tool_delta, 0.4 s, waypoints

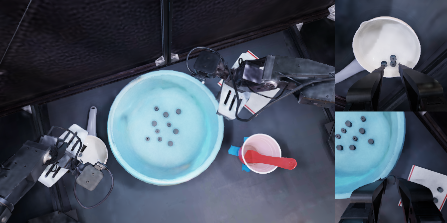R 140 622 173, -20 98 9, 43 1 90, 15. L -248 689 21, 0 100 1, -53 1 -85, 21. Camera 751, 0 98 20, 100 0 0

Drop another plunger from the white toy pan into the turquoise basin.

R515484497500502498485 L498503505498500499501
